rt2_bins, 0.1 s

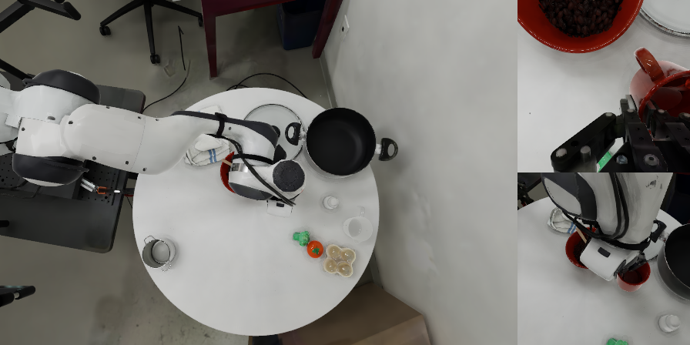R 762 -14 108, 2 0 -100, 72 70 1, 9. Camera 710 -95 1026, -3 14 -99, 98 17 -1

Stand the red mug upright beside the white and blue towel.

0 110 124 129 128 128 130 255
